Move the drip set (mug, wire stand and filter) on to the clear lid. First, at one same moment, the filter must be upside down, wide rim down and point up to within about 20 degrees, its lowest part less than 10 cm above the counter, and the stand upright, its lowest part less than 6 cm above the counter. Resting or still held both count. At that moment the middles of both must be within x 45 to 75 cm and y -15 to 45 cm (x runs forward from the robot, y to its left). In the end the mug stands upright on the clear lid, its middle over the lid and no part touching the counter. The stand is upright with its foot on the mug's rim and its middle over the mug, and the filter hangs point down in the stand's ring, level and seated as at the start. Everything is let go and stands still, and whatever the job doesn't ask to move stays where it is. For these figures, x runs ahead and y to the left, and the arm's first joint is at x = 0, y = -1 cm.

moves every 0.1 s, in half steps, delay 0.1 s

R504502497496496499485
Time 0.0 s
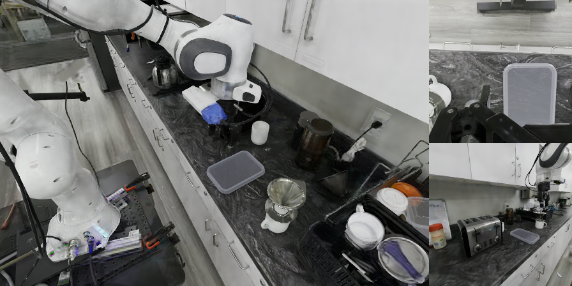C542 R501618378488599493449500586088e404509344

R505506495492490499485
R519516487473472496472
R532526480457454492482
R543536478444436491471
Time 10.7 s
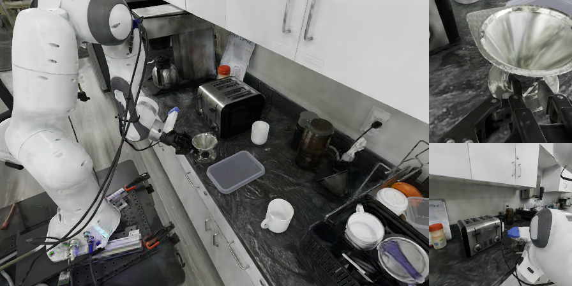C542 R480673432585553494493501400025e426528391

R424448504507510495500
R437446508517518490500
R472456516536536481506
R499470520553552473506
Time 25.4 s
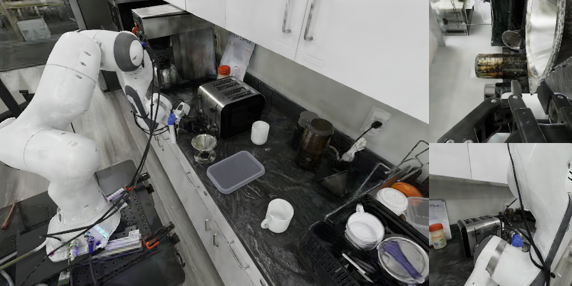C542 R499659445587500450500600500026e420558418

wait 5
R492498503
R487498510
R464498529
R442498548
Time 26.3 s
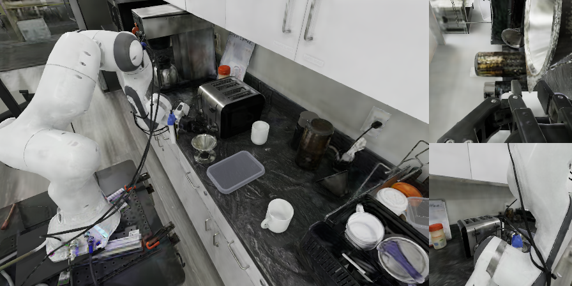C542 R499659446587500451500600500026e419558418

R443480540495506509500
R452462520490510513500
R497424462478518533505
R537390412470524550505
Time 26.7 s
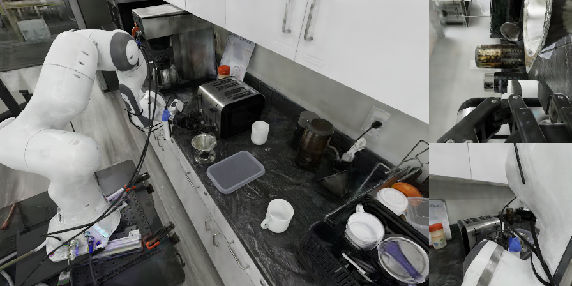C542 R492657452588502453497600498026e417556418

R567388370466526565506
R583404348468524577500
R581440336469520585505
R571470335471514587500
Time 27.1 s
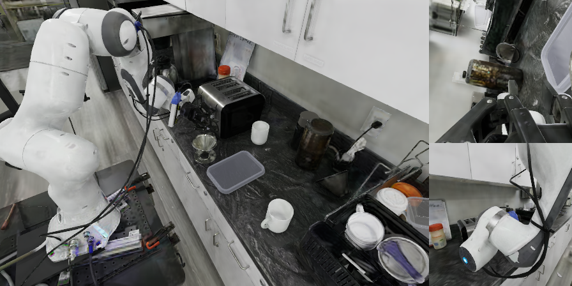C542 R503644437580516442470594483033e422541406

R563488340473508588500
R562496346477502588500
R563498352483496587500
R566496356490490588500
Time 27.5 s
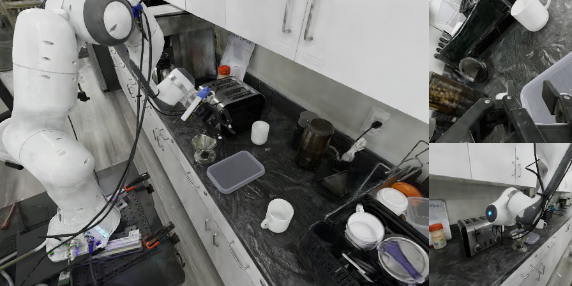C542 R517643414566538435434570473036e429528389

R566494358493484586500
R566492360499478585500
R567492364503468580500
R569492366508462578500
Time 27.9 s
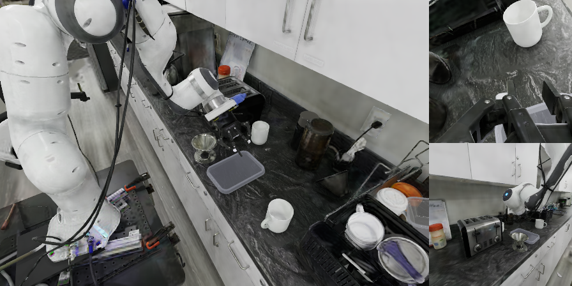C542 R529643393550560437413535465036e433522375

R569492370511452569500
R572492371514446563500
R570502378515440550500
R569510384515436540500
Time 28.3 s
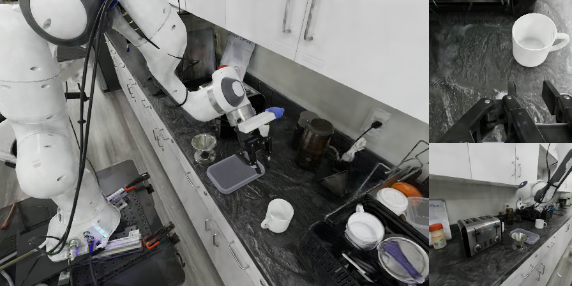C542 R542644372539578451417507445036e435519362

R551522416512448527500
R533528445508462517500
R518526481505478509500
R508520503503488506500
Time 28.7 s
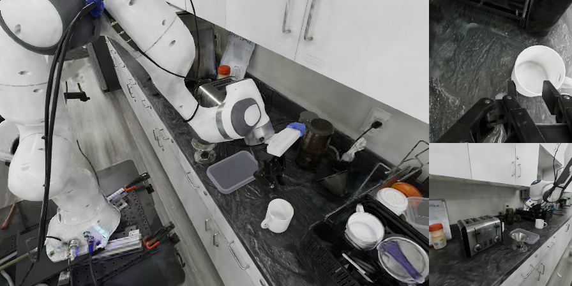C542 R549646357539585465432501427036e437519355

R507510509503494504500
R507504507
R507500505
R506500503
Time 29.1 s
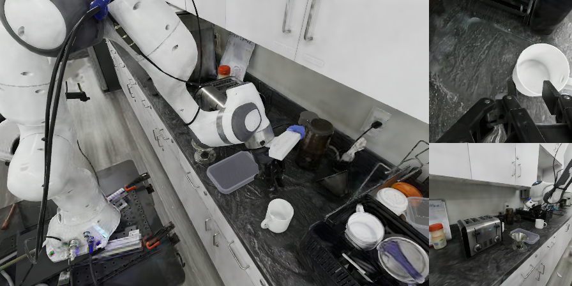C542 R549648357539586467435500424036e439519355

R506500503
R506500501
R506500501
R506500501
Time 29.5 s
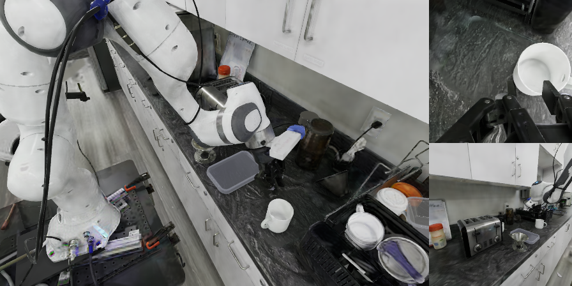C542 R550648357538586467435500424036e439519355

R506500499
hold
hold
hold
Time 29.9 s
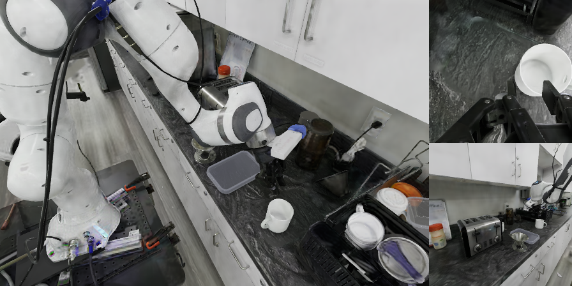C542 R550648358538587468435500424036e439520355

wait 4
R500504498
R502508498
R511526490
R520542485
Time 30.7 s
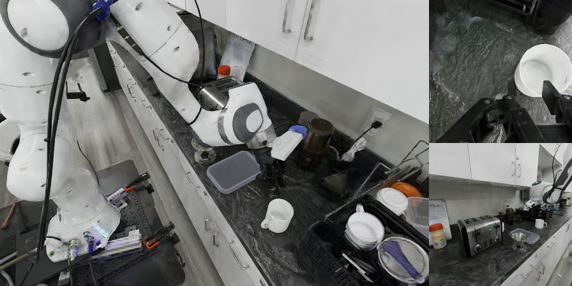C542 R550648357538587468435500424036e440520355

R530558480
R535568475
R539570473
R539568473
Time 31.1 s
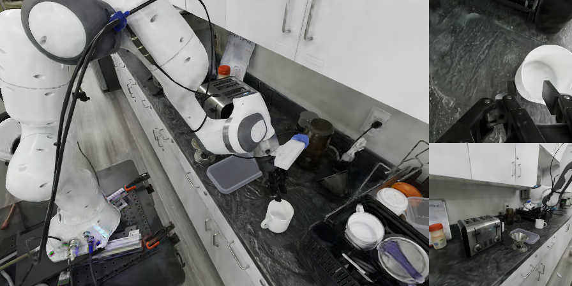C542 R553656355537587468435499424036e445524355

R534550479
R526534486
R519516493
R514504496
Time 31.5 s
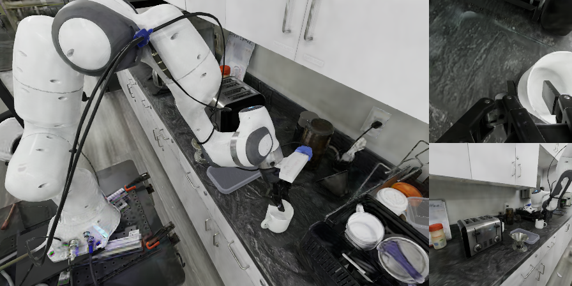C542 R556664352536588468435499424036e452529356

R510498497
R508496497
R504498497499502496464
R502500498500502498464
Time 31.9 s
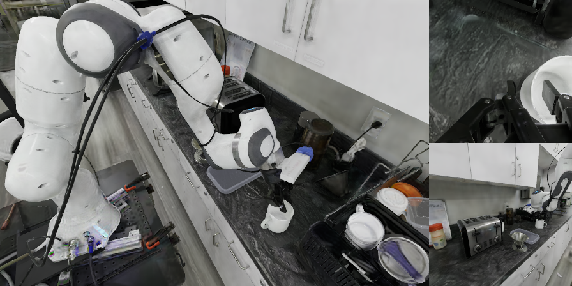C542 R558664352538587468435500424035e453529356

R500500500500500500466
R498500502498500500476
R498500502498500500485
R498500502498500500491
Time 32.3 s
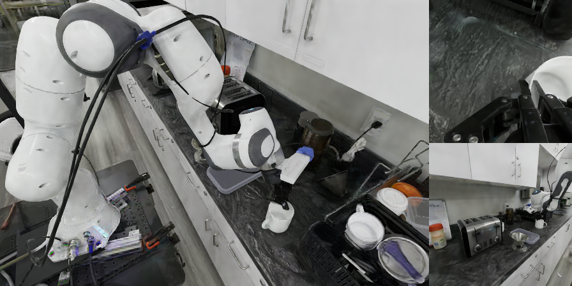C542 R558664351538587468435500424009e453530356

R498500500500500500491
R498500500500500500491
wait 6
R493486509
R489472520
R468442561500494500491
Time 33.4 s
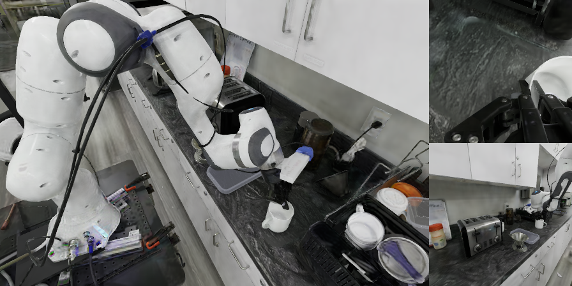C542 R558664352538586468435500424009e452529357

R446412598500492500491
R422414629498490502491
R406426644498490502491
R397450647498490502491
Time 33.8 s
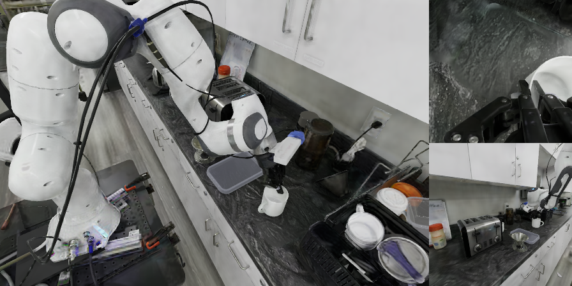C542 R554658367541586470440501420009e447526360

R396468641500492502491
R401478634498492502491
R407478632498490502491
R414484626498490502491
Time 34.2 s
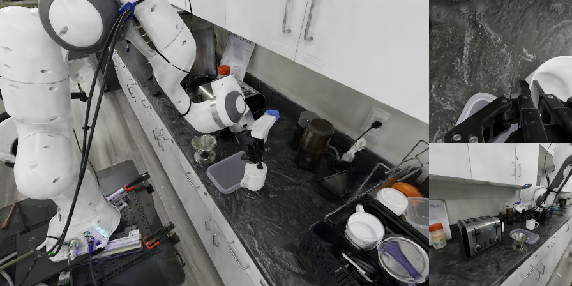C542 R540655391542587473445501416009e440522365

R419490622498492502491
R439514585
R457536554498498502491
R478540519
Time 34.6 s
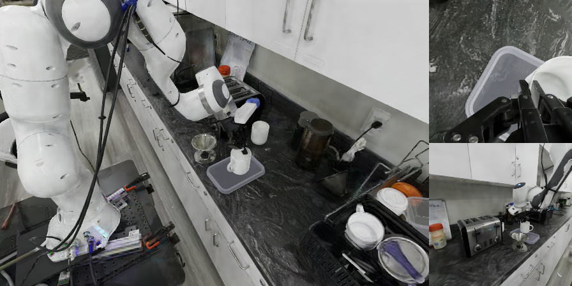C542 R529657410544587476450501413009e437522370

R494538501
R506520497
R512506500
R500500500500500500491
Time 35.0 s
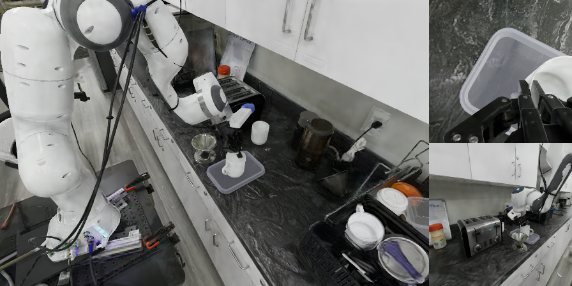C542 R526663411542587475450499414009e439524372

hold
hold
hold
R500500500500500500525
R500500500500500500525
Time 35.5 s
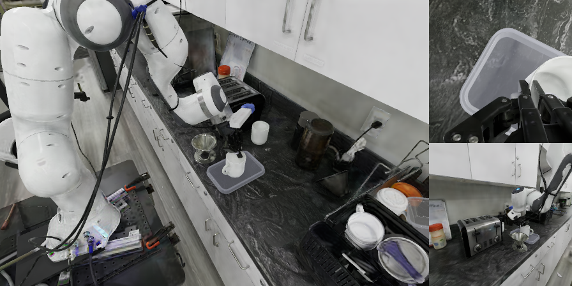C542 R526663411542587475450499414009e439524372

R500500500500500500525
R500500500500500500516
R500500500500500500507
hold
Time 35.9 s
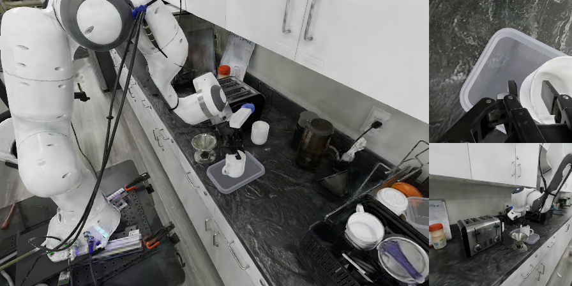C542 R526663411542587475450499414034e439524372

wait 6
R496492503
R493484505
R478454513
R464424519
R435398525490498497500
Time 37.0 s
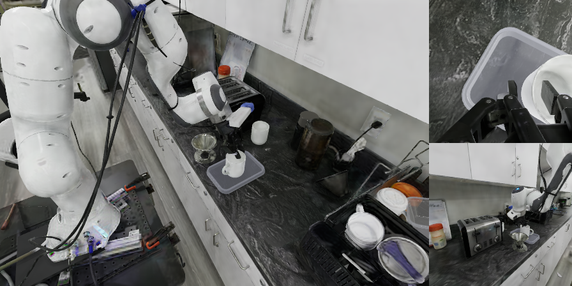C542 R525662413543587475450500413034e437523372

R408384524479492495500
R368410528466484484495
R340440527460476475495
R326466527462470461494
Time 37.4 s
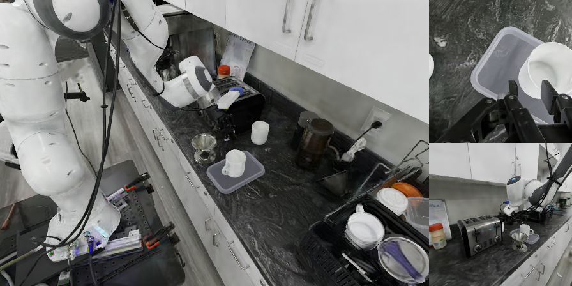C542 R515649420549581469454494411031e427518371

R326480527469464452500
R334490526483460446500
R340494527495458446500
R352524526503456449500
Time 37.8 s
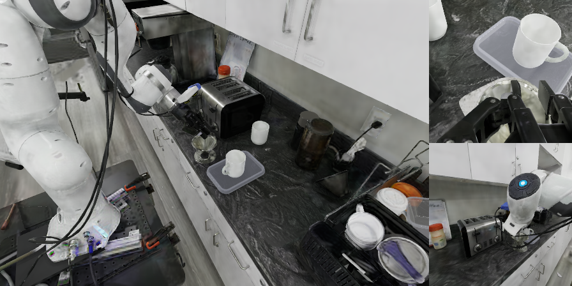C542 R488649428572563471470490405027e417516375

R362554526510456452500
R401588517510468466500
R437614510507480477500
R476598505502492488500
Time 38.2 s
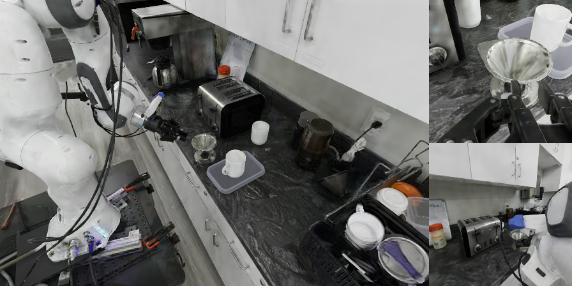C542 R467656432588546491491499400027e412519383

R499574504501498494500
R507540507
R511514509
R511498505
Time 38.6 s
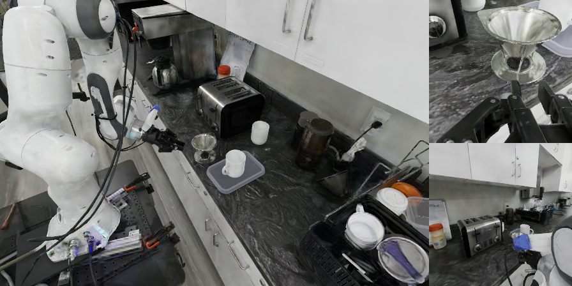C542 R464668432590544495494500400027e415527395

R510494503
R508492499
R508494499
R506496499
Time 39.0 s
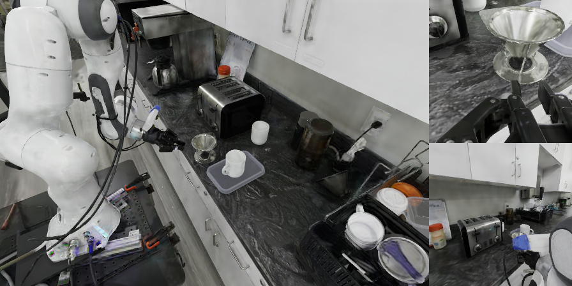C542 R465668433590543495494500400027e416528395

R504498499
hold
hold
hold
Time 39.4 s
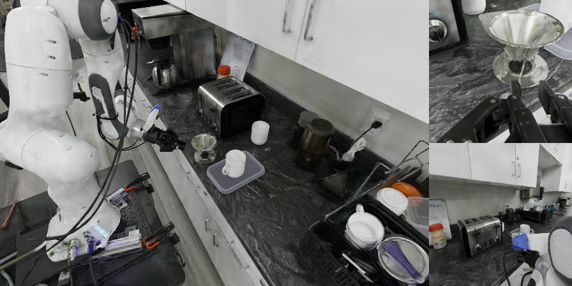C542 R466668433590542494493501400027e416528395

hold
hold
hold
hold
